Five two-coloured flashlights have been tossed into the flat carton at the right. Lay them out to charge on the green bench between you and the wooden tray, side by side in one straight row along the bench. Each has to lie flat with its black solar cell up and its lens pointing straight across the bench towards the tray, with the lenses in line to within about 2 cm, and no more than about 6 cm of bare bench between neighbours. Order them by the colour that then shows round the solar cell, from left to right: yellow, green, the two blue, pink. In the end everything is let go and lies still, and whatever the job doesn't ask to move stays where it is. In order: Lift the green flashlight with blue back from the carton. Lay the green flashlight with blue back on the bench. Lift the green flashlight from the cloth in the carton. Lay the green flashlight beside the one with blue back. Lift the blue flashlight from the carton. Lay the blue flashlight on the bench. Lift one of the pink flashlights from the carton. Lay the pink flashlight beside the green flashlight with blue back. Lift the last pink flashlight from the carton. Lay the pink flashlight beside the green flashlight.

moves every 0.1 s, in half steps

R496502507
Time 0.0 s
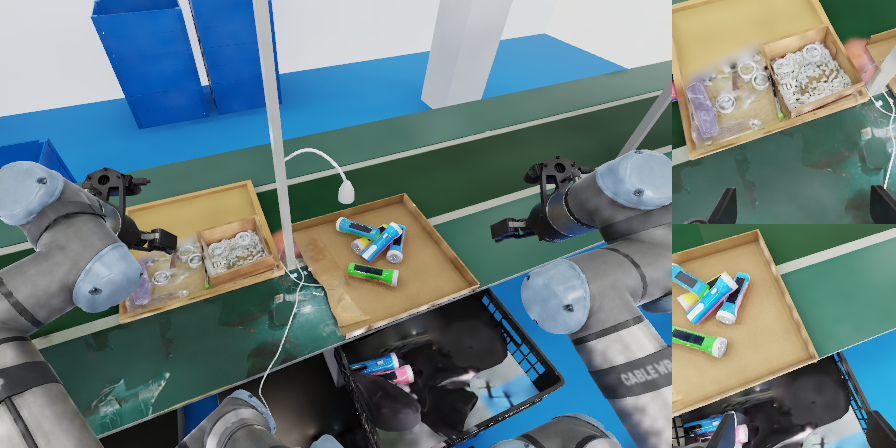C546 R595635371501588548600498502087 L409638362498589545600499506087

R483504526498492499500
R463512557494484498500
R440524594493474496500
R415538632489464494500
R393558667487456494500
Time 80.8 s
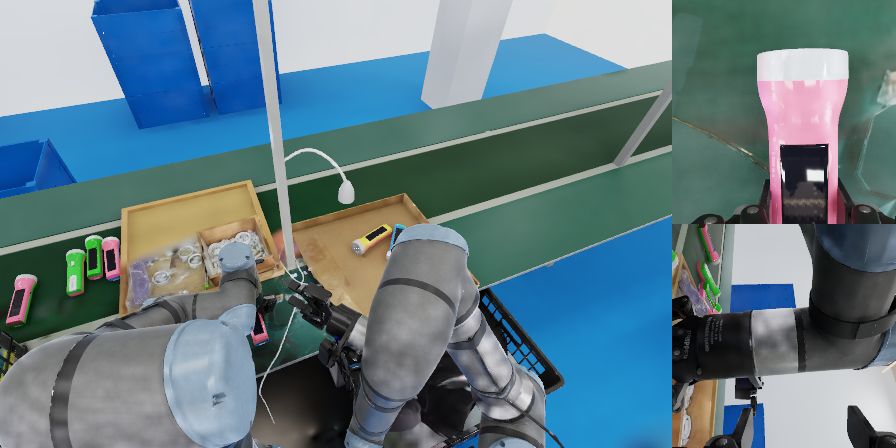C546 R474677366414491551509400496066 L446731375498600506592500538041

L497532497
L499530497
L499524497501500498519
L499520497500500500519
L499514497500500500519
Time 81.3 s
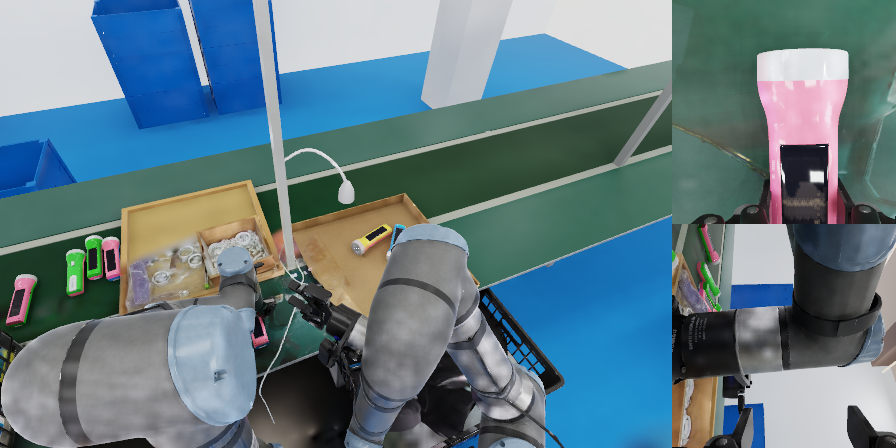C546 R474677366414491551509400496066 L445734375499600506593499538041

L501508498500500500519
L501504498500500500519
L501502498500500500505
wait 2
L500490500
L500478500
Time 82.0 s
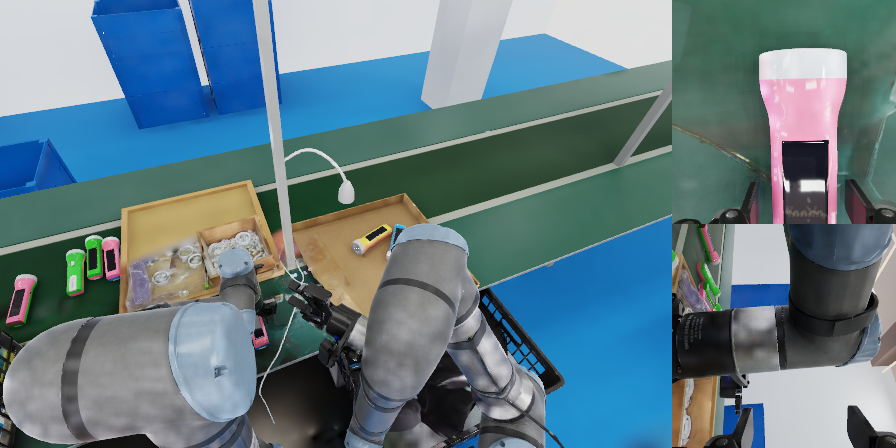C546 R474677366414491551509400496066 L445735374499600506593499538060

L500466500
L499454502
L499448504
L499446504
L499450504
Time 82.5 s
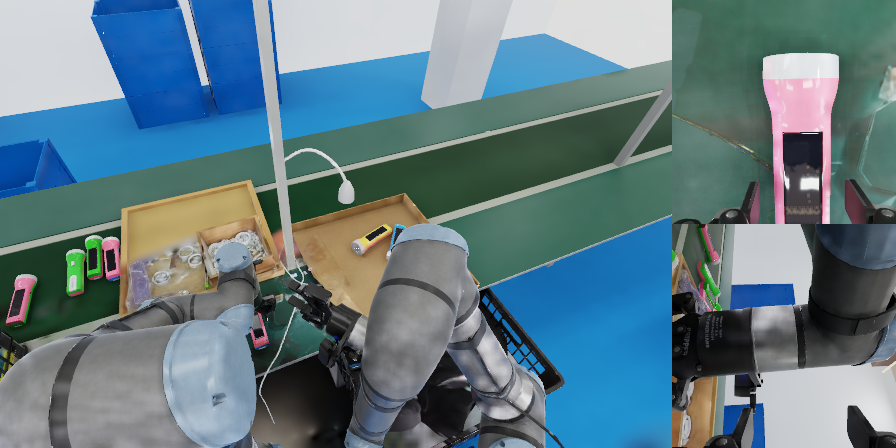C546 R474677366414491551509400496066 L445729374499600506593499538060

L499462504
L499472502
L499482502
L499488502
L499492504
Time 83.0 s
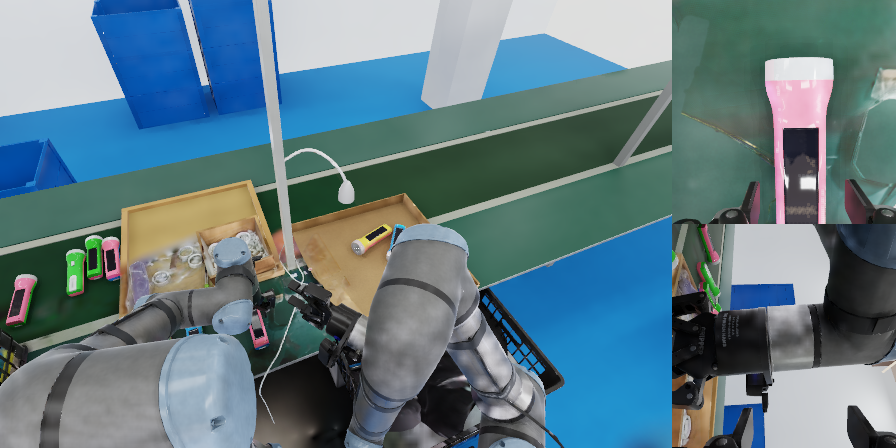C546 R474677366414491551509400496066 L445726374499600506593499538060

L499494504
L499496504
L499496502
hold
hold
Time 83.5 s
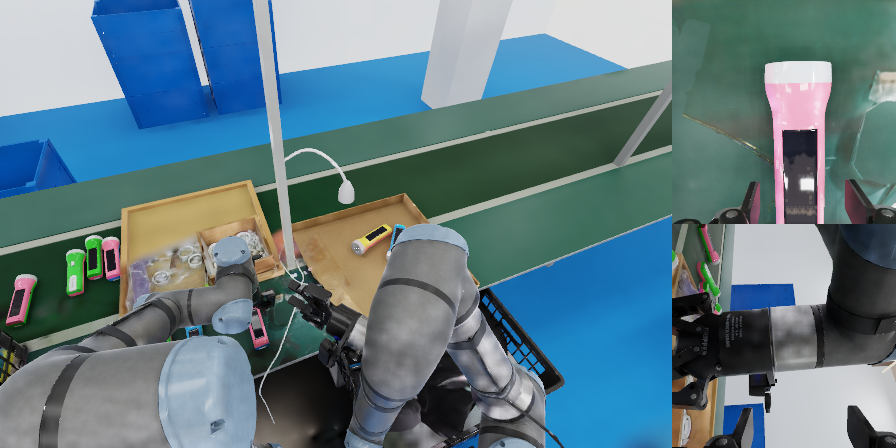C546 R474677366414491551509400496066 L445725374499600506593499538060

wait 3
L492490504500498500500
L472454514504492499500
L439396525509482497500
L404328530516472497500
L374262520522460497500
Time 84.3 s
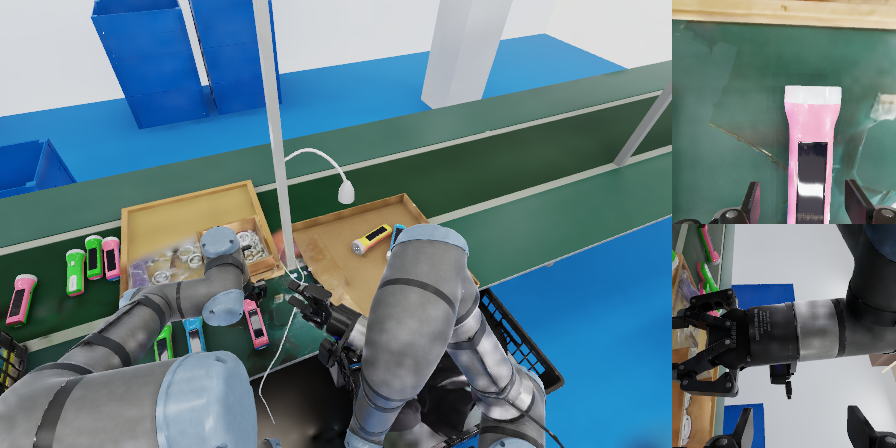C546 R474677366414491551509400496066 L439715377499600510590497543060

L393296512518466497500
L382258483521462499500
L414318479517472499500
L407276449521464500500
L411244412525458502500
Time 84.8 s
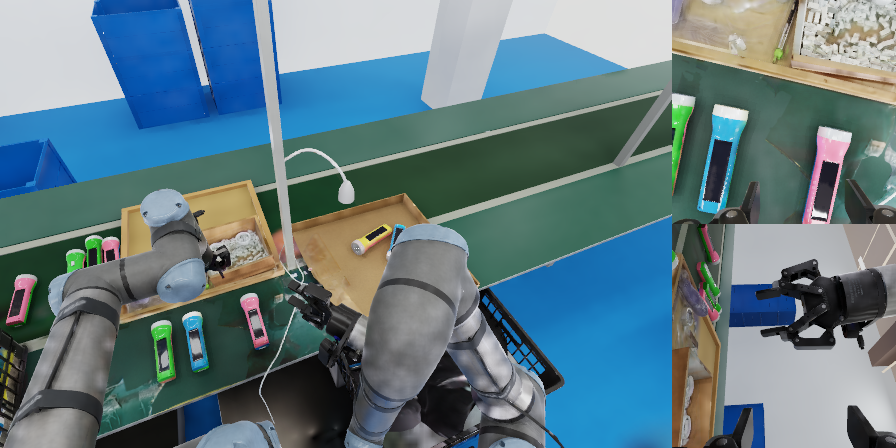C546 R474677366414491551509400496066 L423682376497598520581491558060

L431288421521466500500
L444268387523462501500
L466272365524462504500
L480324386518470504500
L498332377518470504500
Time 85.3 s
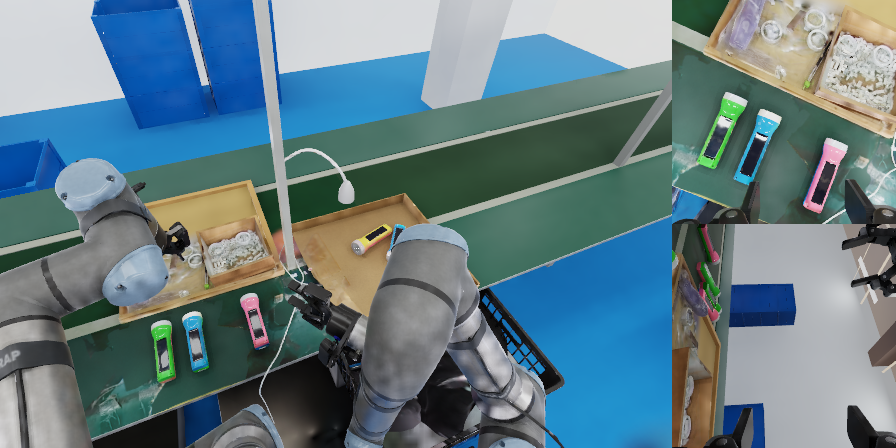C546 R474677366414491551509400496066 L414648360491595530568484571060

L512360386515472505500
L516388404513478504500
L516422432510484503500
L512454458506490502500
L507476477502494501500
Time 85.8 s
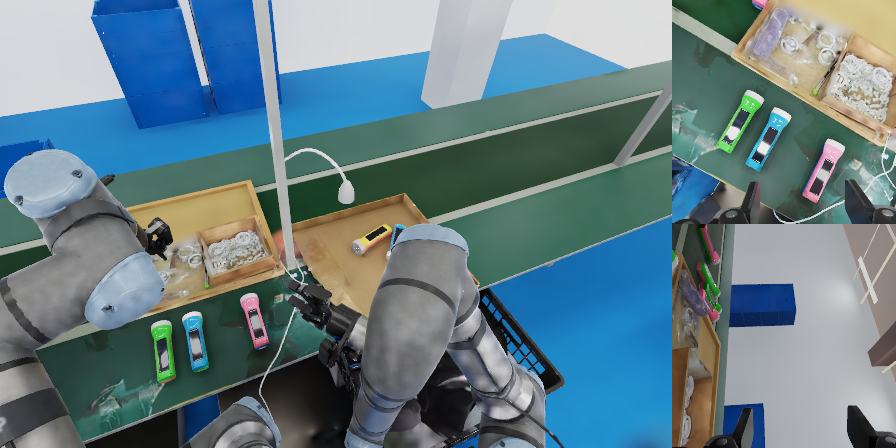C546 R474677366414491551509400496066 L416632347486593534561481577060

L506488489
L504494495
hold
hold
hold
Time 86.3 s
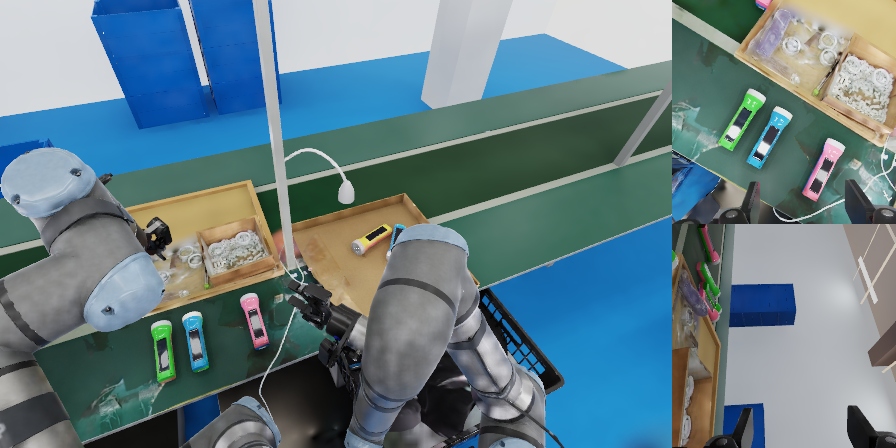C546 R474677366414491551509400496066 L416631346486593534560481578060

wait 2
R499502504
R498506512499502496500
R498514527501506490500
R496526545502510482500
R496536564504514476500
R500546584504520468500
R505556602505522459500
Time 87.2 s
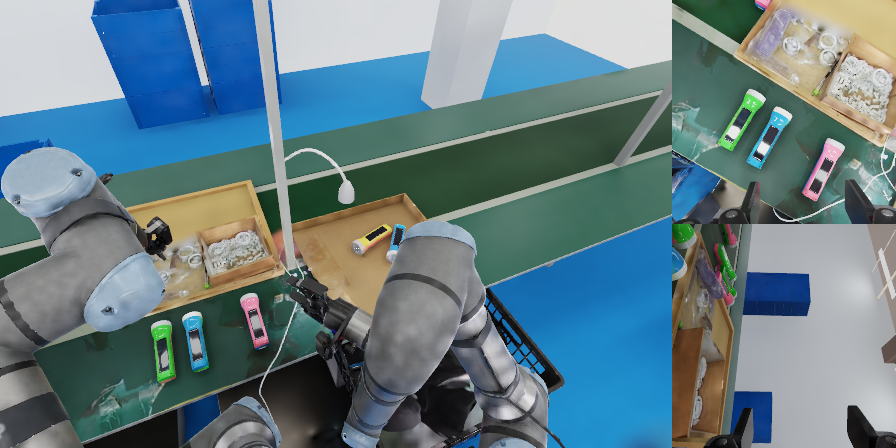C546 R473681373417498555499400495066 L416631346485593534560481578060

R512564618505526453500
R520572633505528447500
R533578643505528441500
R547584654502528435500
R562586659501528431500
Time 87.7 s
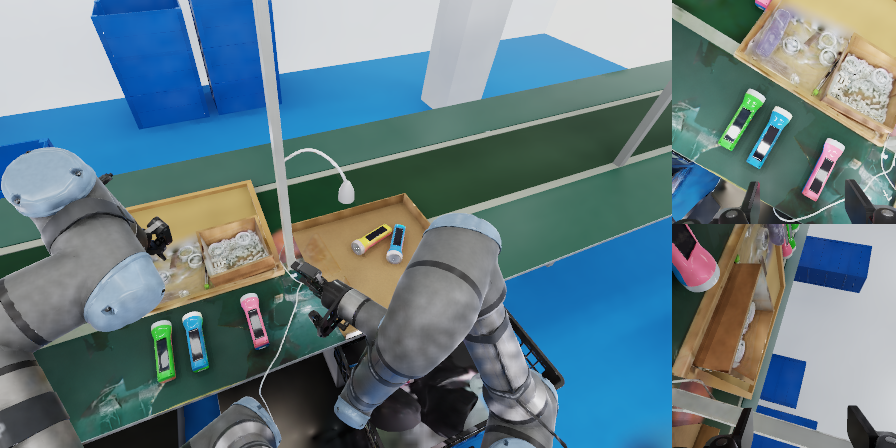C546 R477692393428519567470405495066 L416631346486593534560481578060

R578588662498528428500
R595588661495526425500
R613586657492526422500
R628584649488524420500
R644578639485522422500
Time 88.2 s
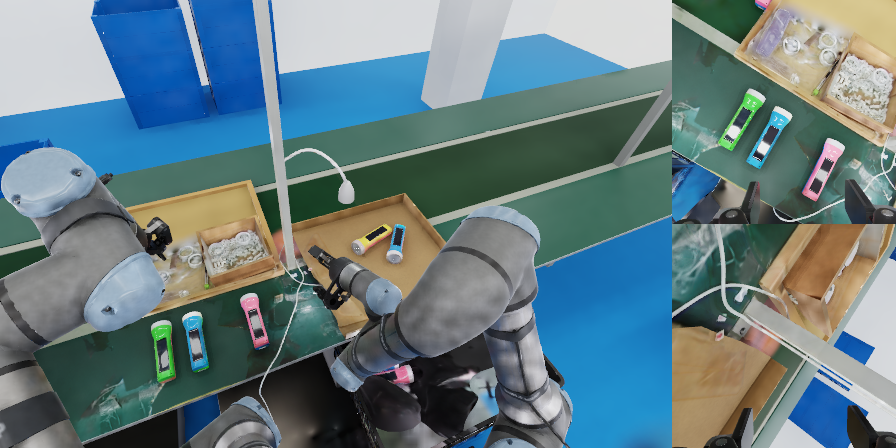C546 R491705417451545574436424503066 L416631346486593534560481578060

R656572628483518423500
R667566615479516424500
R675558601475514427500
R680550588474512431500
R681542571471510434500
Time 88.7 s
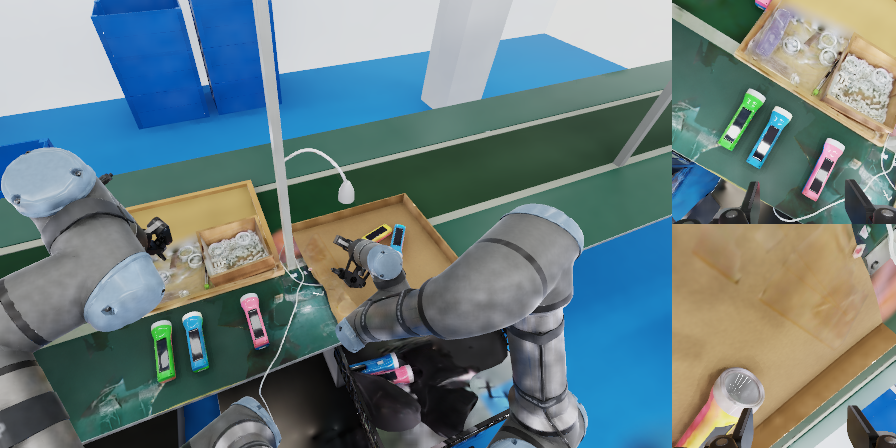C546 R515715434479567571412455517066 L416631346486593534560481578060

R677534557472506438500
R670526545470506444500
R660520533470504448500
R646514522472502455500
R630508513474502462500
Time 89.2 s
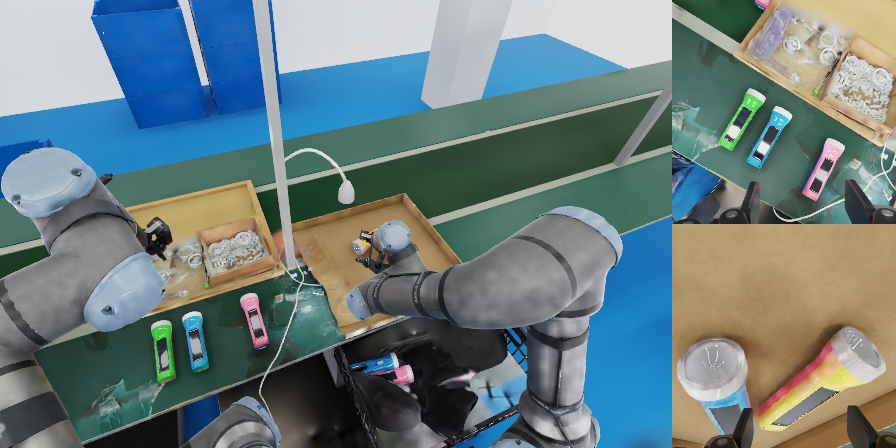C546 R540719441502580561404485524066 L416631346486593534560481578060

R611504507476502469500
R589502504481500475500
R565500502487500483500
R540500500491500489500
R523498501496500494500
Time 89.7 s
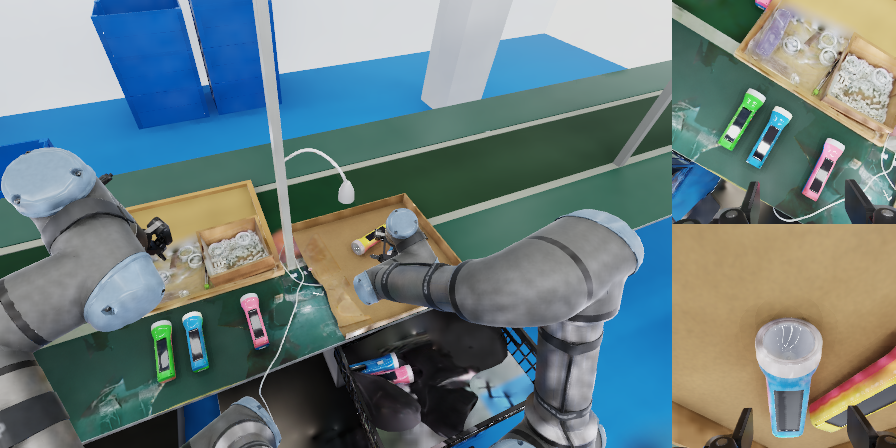C546 R553720441513584553403499525066 L416631346486593534560481578060

R513498500
R506498502
hold
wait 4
R502510507
R504520514498502499500
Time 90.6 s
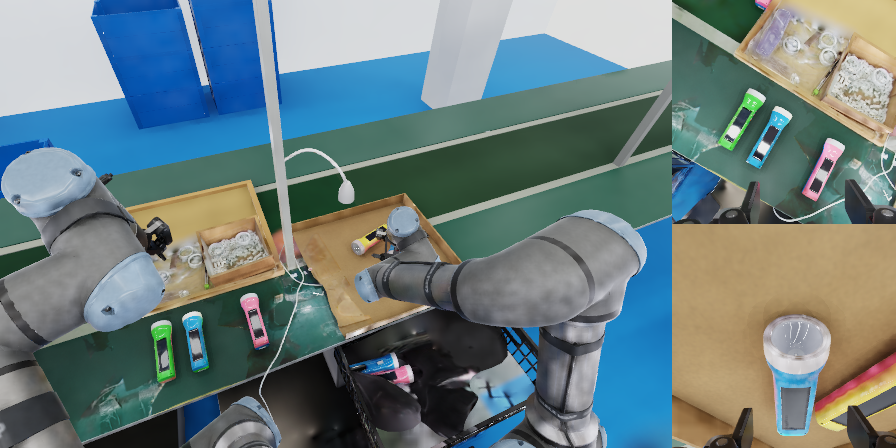C546 R554719442513584553403500525066 L416631346486593534560481578060

R505520512
R505528516
R505534518
R506538521
R505542523
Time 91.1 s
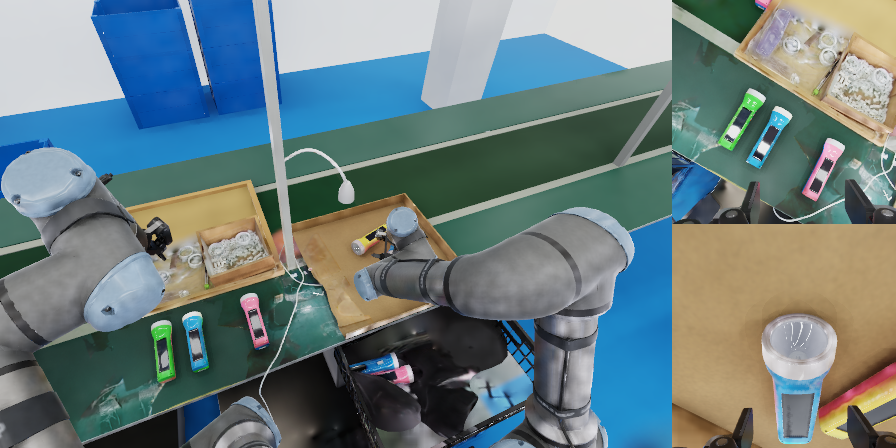C546 R555723444514584552403500526066 L416631346486593534560481578060

R505536518
R504536520
R504538520
R505540523
R505542523
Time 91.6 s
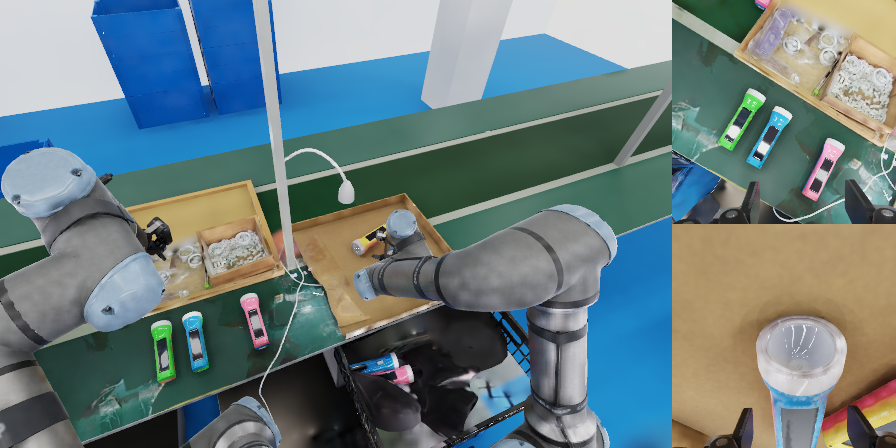C546 R556729448514584552403500526066 L416631346486593534560481578060

R505536518
R503530516
R503526511
R503522511
R501520509
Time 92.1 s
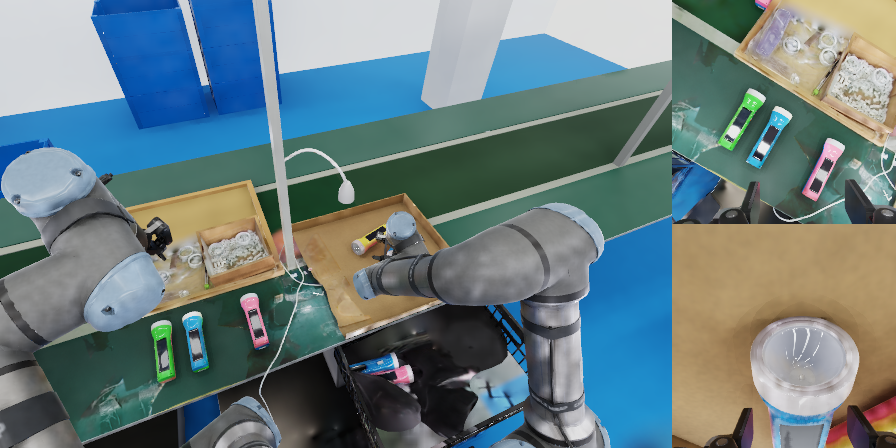C546 R556733450514584552403500526066 L416631346486593534560481578060

R502516507499498502460
R501512504499498502460
R499508502499500502460
R500506500
R500504500500500500460
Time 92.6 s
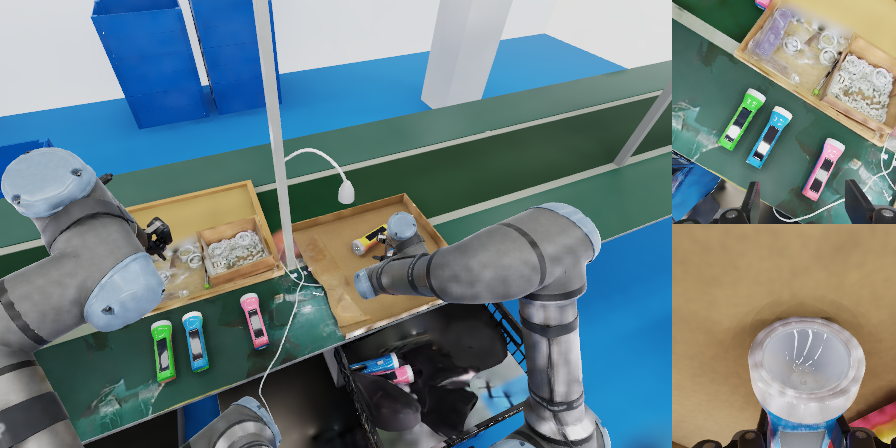C546 R556734451513584552403500525041 L416631346486593534560481578060

R500504500500500500460
R501504498500500500460
R501504498498500499460
R501504498
R501504498
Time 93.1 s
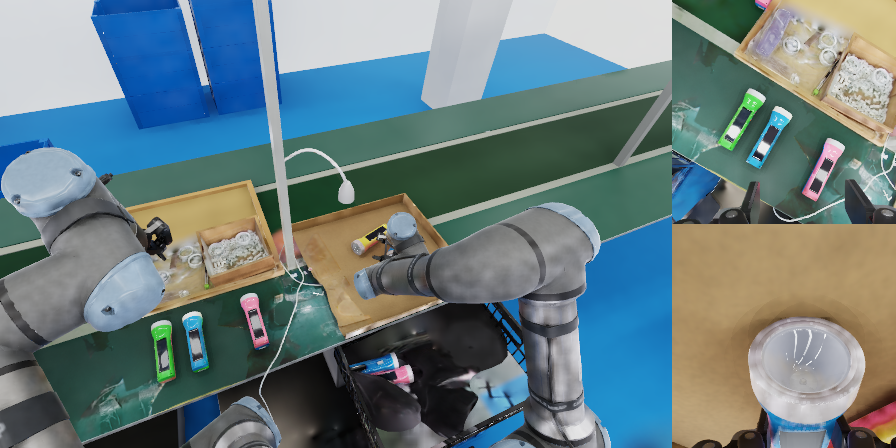C546 R556734451513584552403499525041 L416631346486593534560481578060

R501504498
R501504498
R501492498
R501480496
R501468496
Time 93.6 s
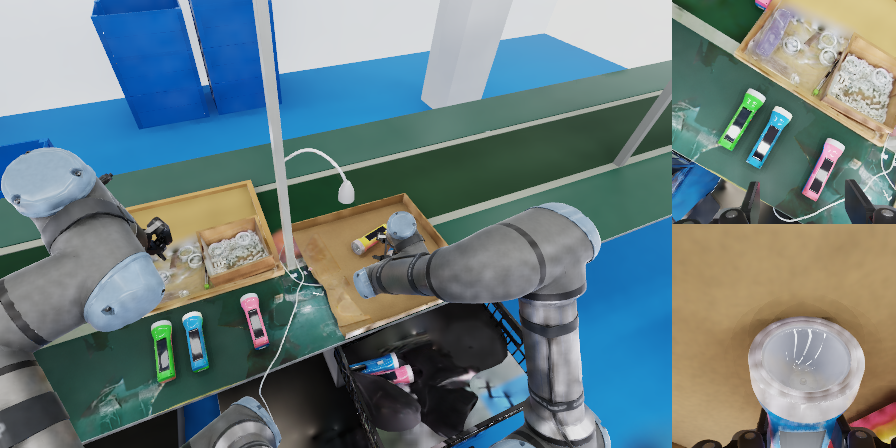C546 R556734451513585551403500525041 L416631346486593534560481578060

R501456498
R500446500
R499444502
R499452502
R500464500
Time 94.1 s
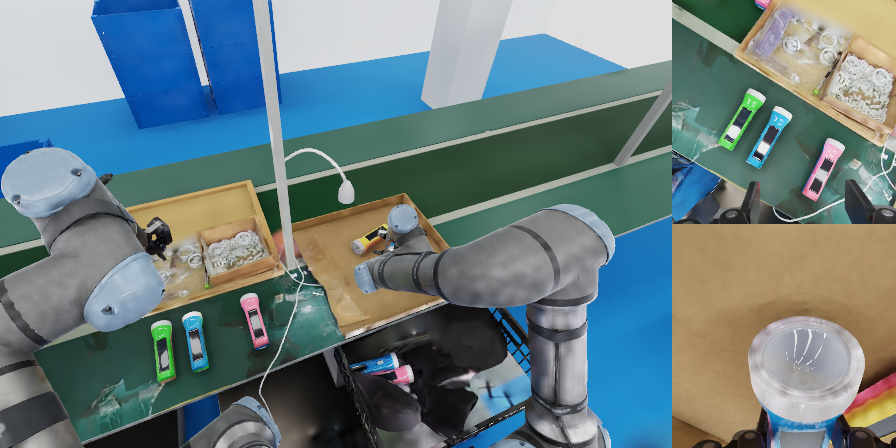C546 R556727451514585551403500525041 L416631346486593534560481578060

R500474500
R500482500
R500488500
R499490502
R499492502
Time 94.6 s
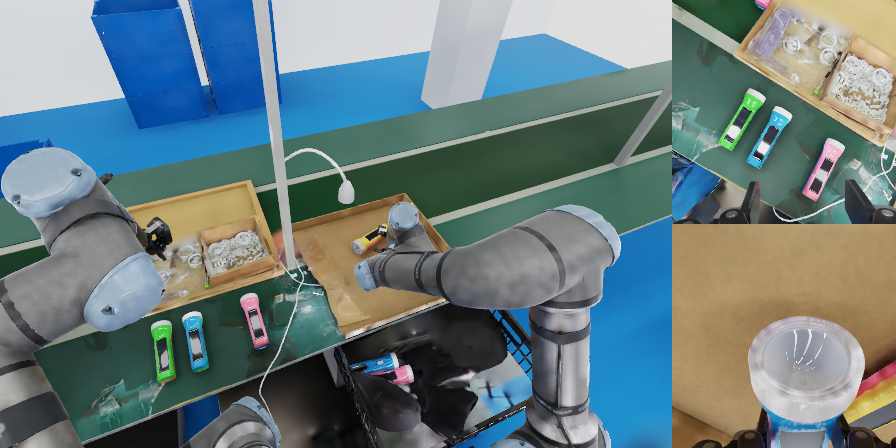C546 R556726451513585551403500525041 L416631346486593534560481578060

R499494502
R500496500
hold
hold
hold
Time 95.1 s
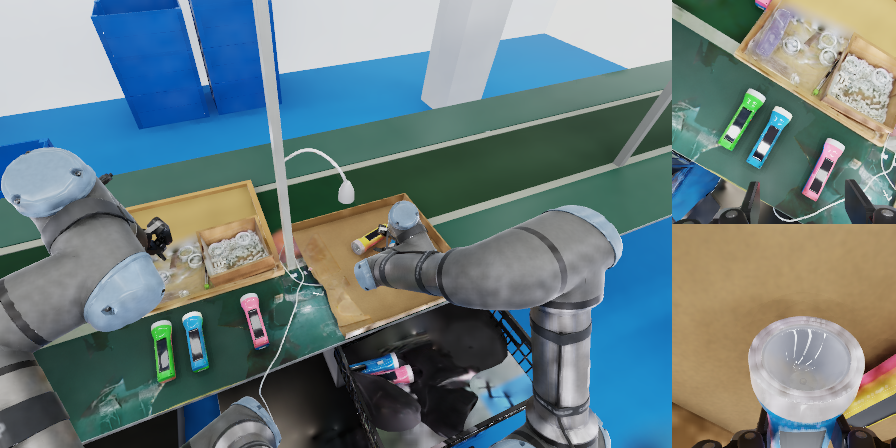C546 R556725451513585551403500525041 L416631346486593534560481578060

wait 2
R487496496501494498490
R451482482502482492490
R400460459506462483490
R340436429511440472490
R287412393514418463490
R320426406512430468490
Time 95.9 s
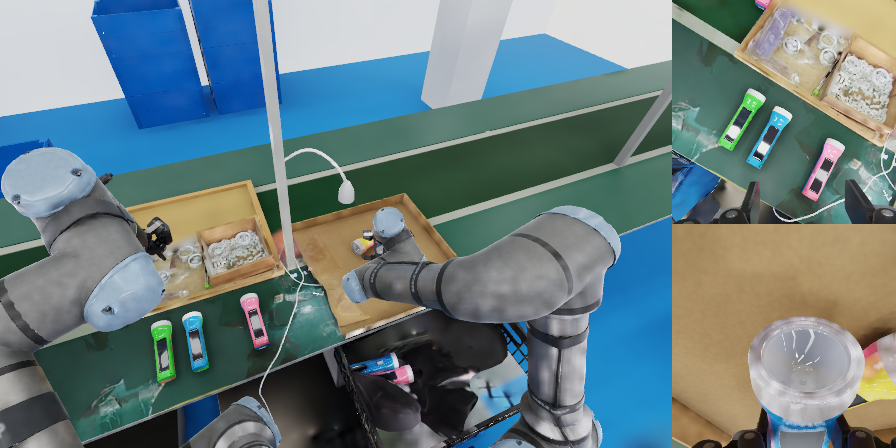C546 R540718444510582557401509504041 L416631346486593534560481578060

R294412376517418461490
R279400344522406457490
R322418369520422464490
R305408336524410457490
R304402308530402453490
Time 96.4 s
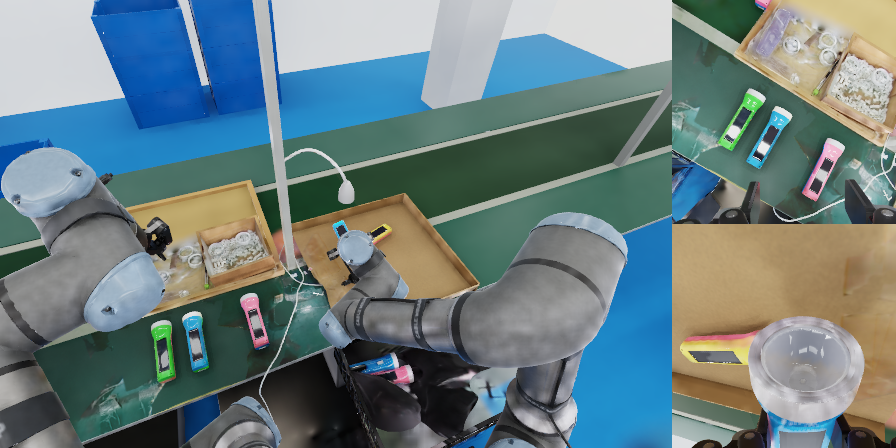C546 R510705423498574567412531464041 L416631346486593534560481578060

R346422341525422462490
R345416317530414459490
R357418306533412458490
R363418294535410457490
R398436336529428468490
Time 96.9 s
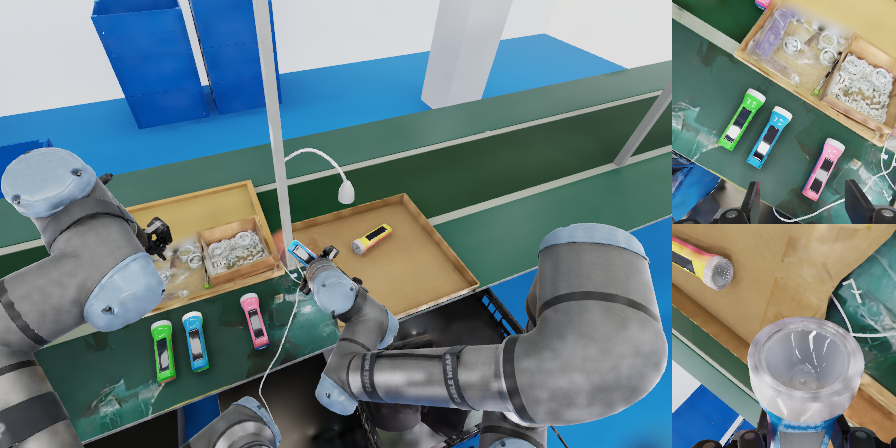C546 R486692395481565573445555437041 L416631346486593534560481578060

R415444348528434471490
R434454371524446476490
R451464398521458481490
R467474428515470486490
R481484456509482492490
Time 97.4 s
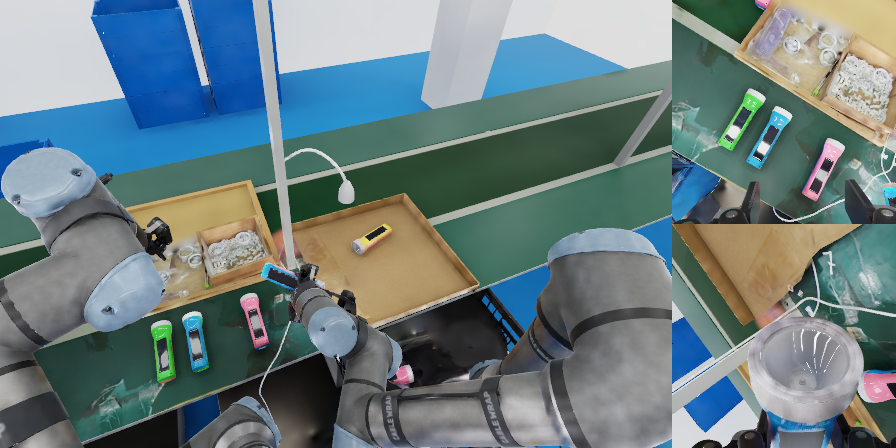C546 R477685377469559574470568433041 L416631346486593534560481578060

R491492476504490495490
R495496488
R497498495
hold
hold
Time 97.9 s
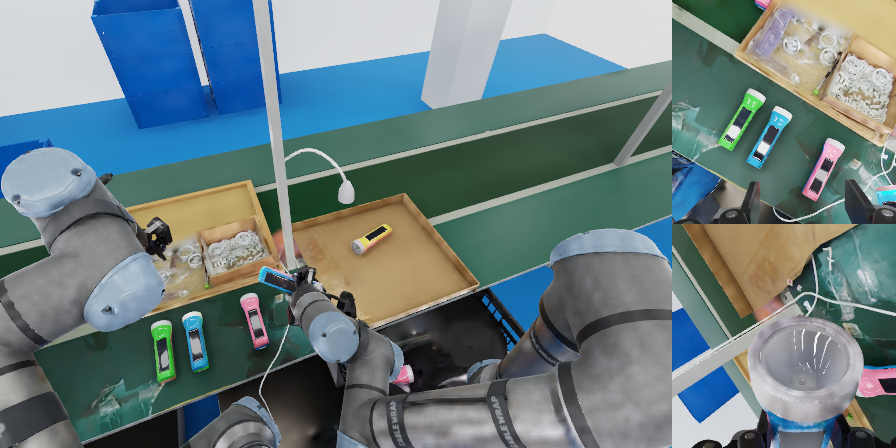C546 R476684375468559574473569433041 L416631346486593534560481578060

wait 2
L500506506503500499500
L503516522508498496500
L512534546513496494500
L525558571519494487500
L543580596525492481500
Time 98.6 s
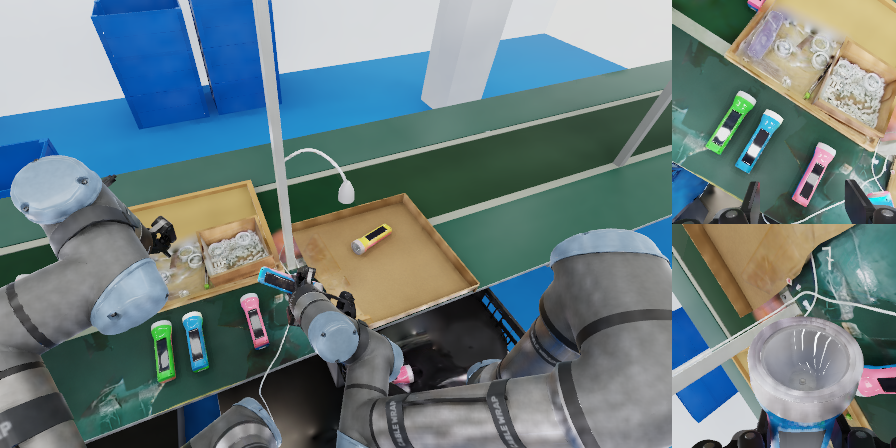C546 R476684375467559574473569433041 L417634350487591538558475578060

L562602613530492474500
L588620619532492466500
L614634617534492461500
L636642605533492456500
L657644587533494452500
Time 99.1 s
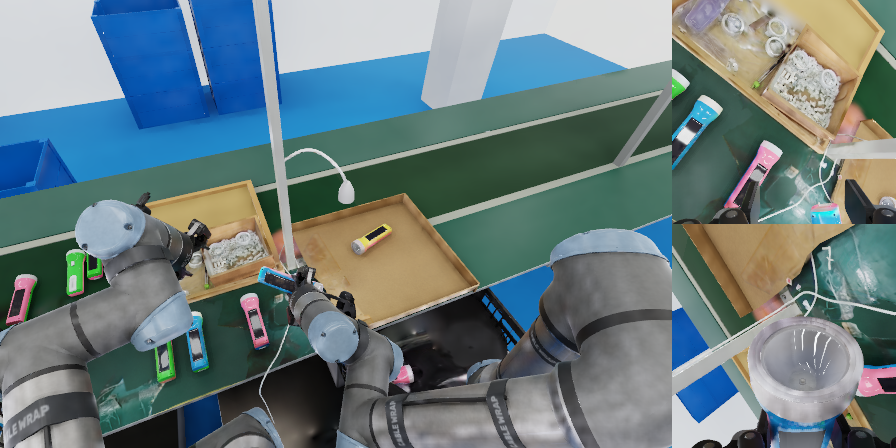C546 R476684375467559574473569433041 L430652368500585553549453574060

L669642563529496450500
L675634538525498449500
L670622513520500452500
L655606496514502456500
L631586484510502463500
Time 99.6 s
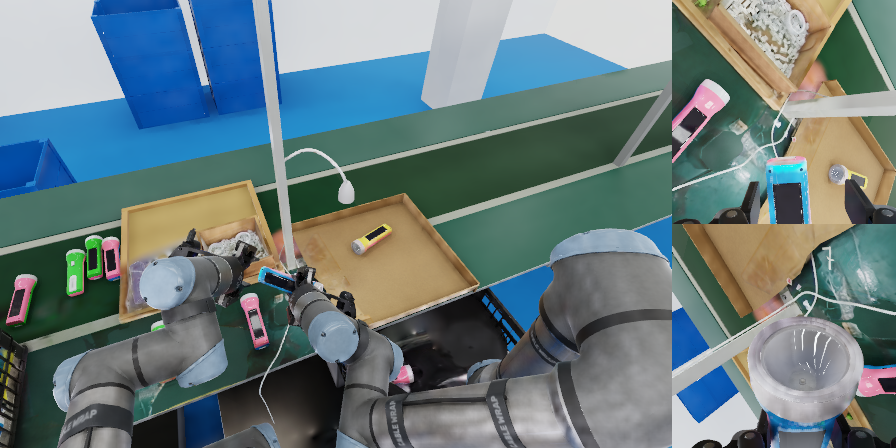C546 R476684375467559574473569433041 L455670374519575564534434567060

L599564482507502473500
L564542485504502480500
L537526489502502488500
L519514494500502494500
L509508497
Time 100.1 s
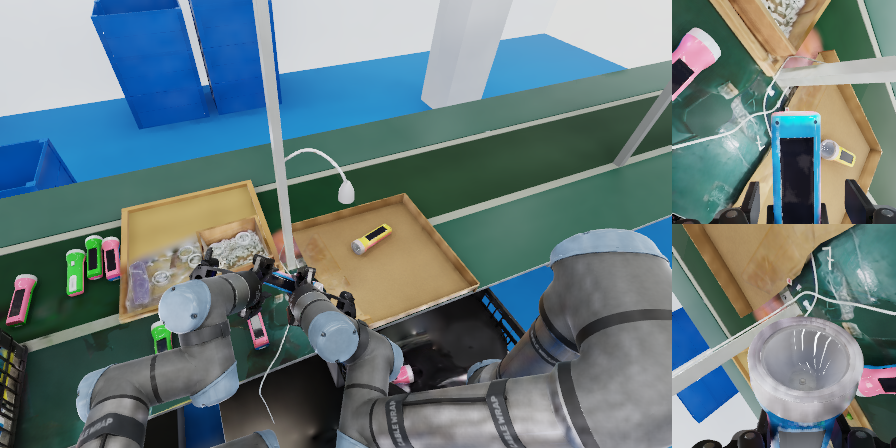C546 R476684375468559574473569433041 L464676372527571565528429565060

L505506497
L504504499
L503504499
hold
hold
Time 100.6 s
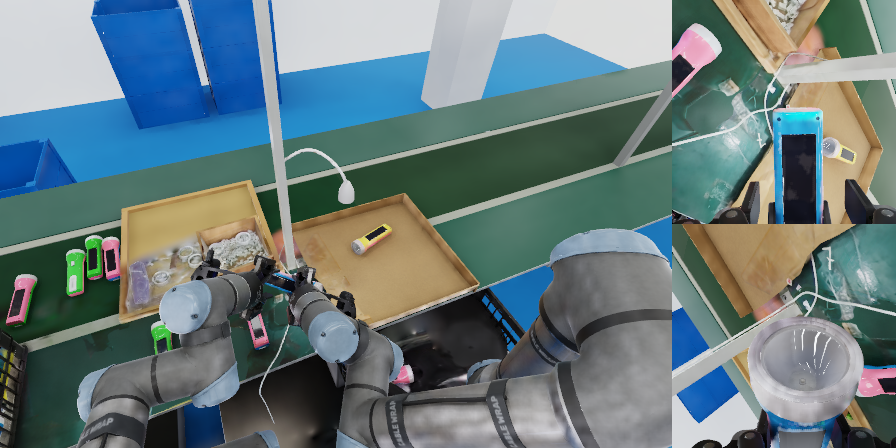C546 R476685375468559574473569433041 L465677372528571565527429565060

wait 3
L501508509497498501506
L505514518494498504506
L504514520494498504506
L507516525497498503506
L508520528
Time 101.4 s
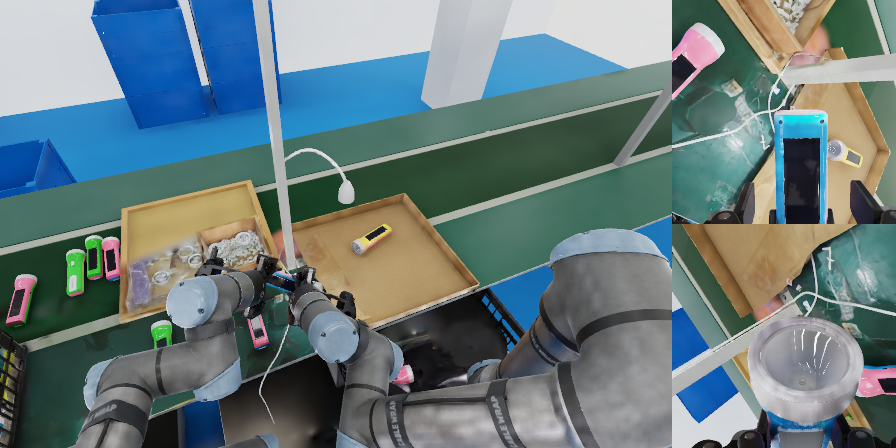C546 R476685375468559574473569433041 L466679374526573563528431567066

L510526528
L511530531
L511532531
L509528524
L506522519500500500460
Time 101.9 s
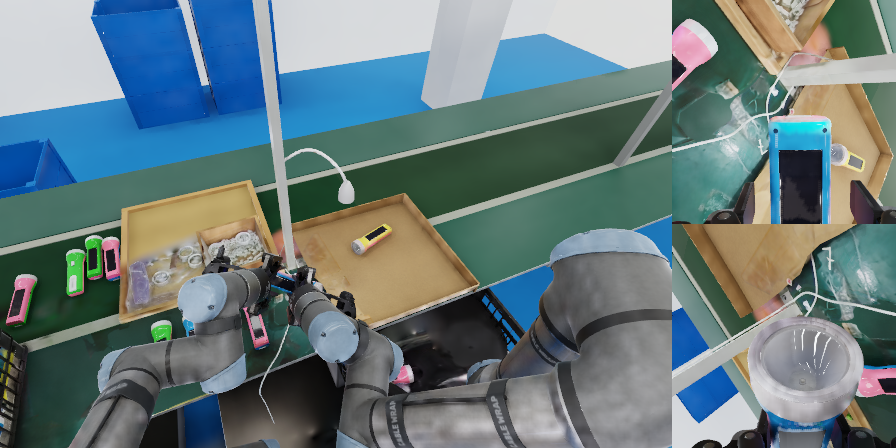C546 R476685375468559574473569433041 L467683378526573564528431567066

L506516515500500500460
L503510509500500500460
L502506507
L501504504500500500460
L501500503500500500460
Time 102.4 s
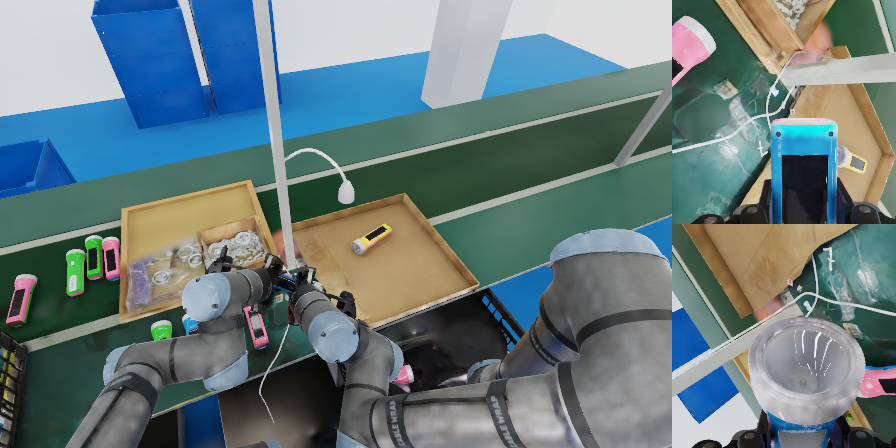C546 R476684375468559574473569433041 L468685379526573563528432567041

L499500502500500500460
L499500502500500500460
R498498499500500500525 L500496500
R498494499500500500525 L500492500
R498494499500500500525 L500492500
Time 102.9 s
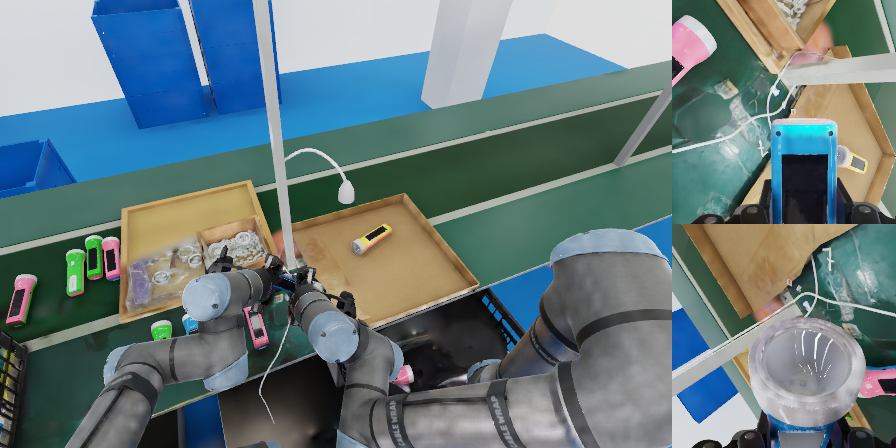C546 R476684375468559574473569433044 L468685379526573563528432568041

R498494499500500500525 L499492502
R498496499502500501518 L499492502
L499494502
R500486500 L498488508
R501474498 L496480513
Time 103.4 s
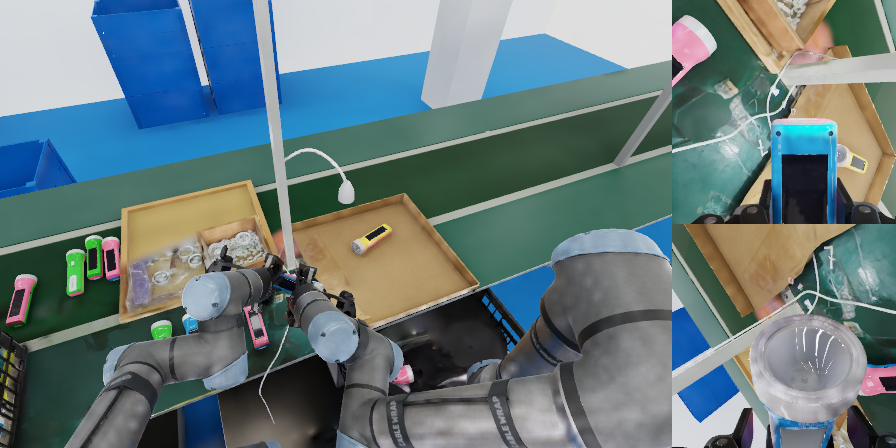C546 R476684375468559574473569433066 L468685380526573563528432568041

R503464497 L492474518
R501456496 L491472522
R501452496 L488472523
R501452496 L488472525
R501450498 L488470525
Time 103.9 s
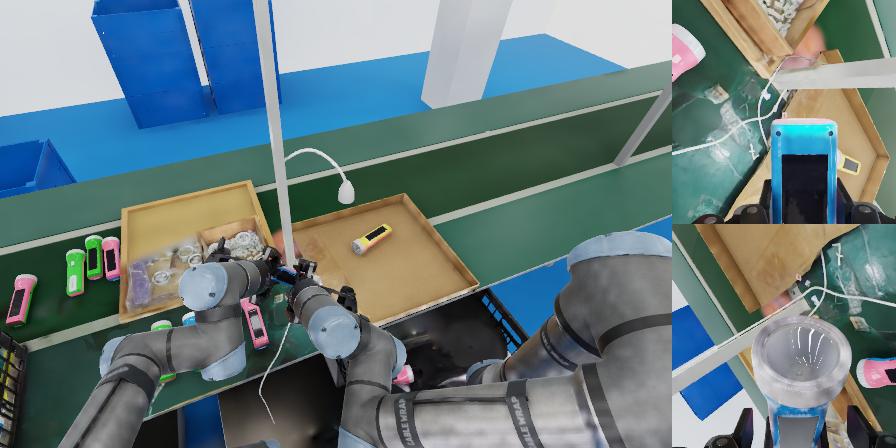C546 R476678375468559574473570433066 L467681382526573563528432567041

R501450498 L488470525
R501448498 L488470525
R501450496 L488470525
R501462498 L491478520
R501474498 L493484515
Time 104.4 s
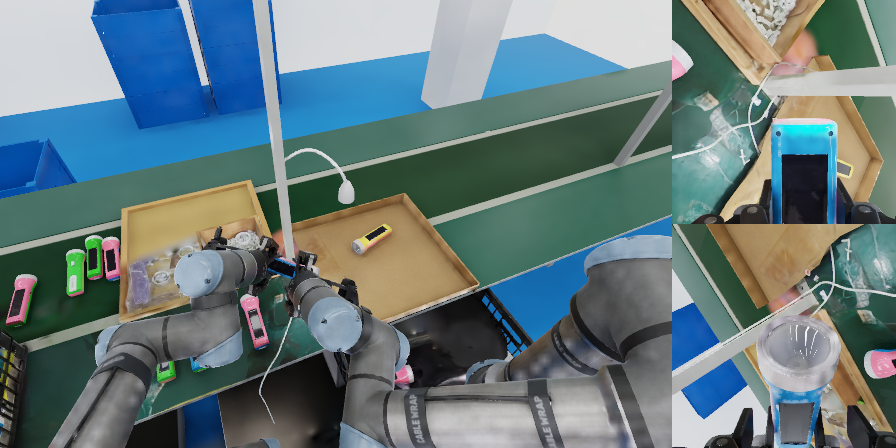C546 R476671374468559574473570433066 L465677386526573563528432567041

R501484498 L495490509
R500490500 L498494506
R500494500 L499498504
hold
hold
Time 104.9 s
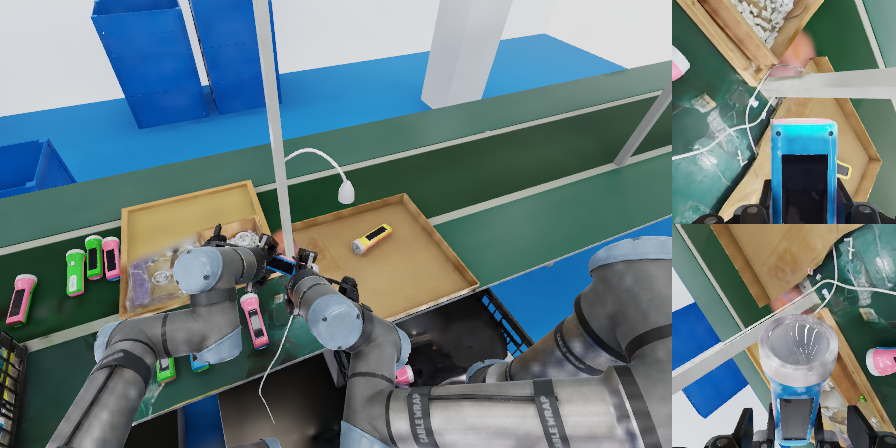C546 R476669374468559574473570433066 L465676387526573563528432567041

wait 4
L498500499
L496506499496496499490
L490514499494488494490
L484524499489480490490
L478534497482472484490
L472544497477462480490
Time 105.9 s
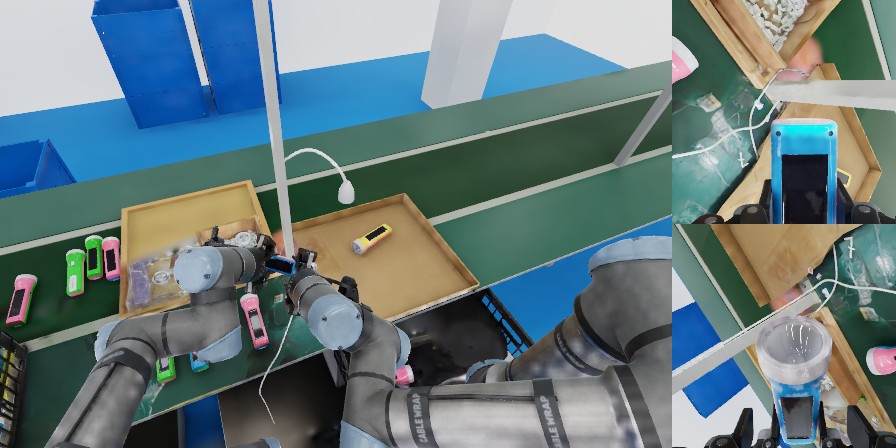C546 R476669374467558574473570433066 L463678387524574562520433572041

L465556493473454474490
L459564491469446471490
L453570489466438468490
L450578486464432467490
L447582483461426464490
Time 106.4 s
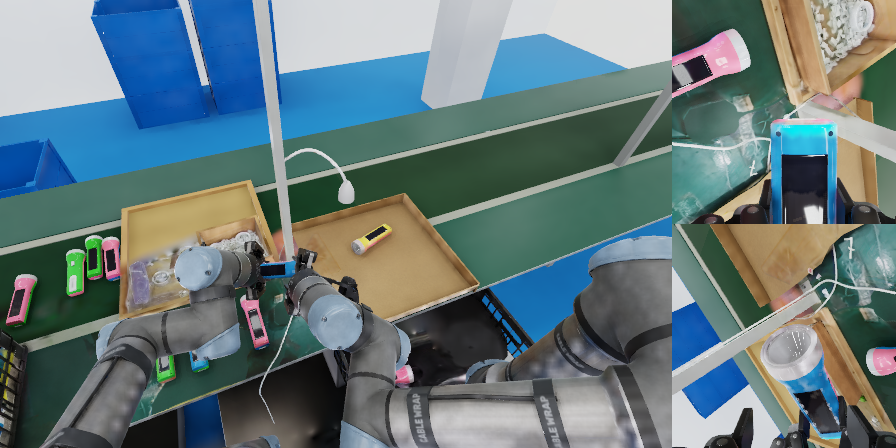C546 R476669374468558574473570433066 L457687386519580556489445583041

L444586480461420464490
L443590475459414464490
L440592470459410466490
L440594466459406466490
L441594462458402467490
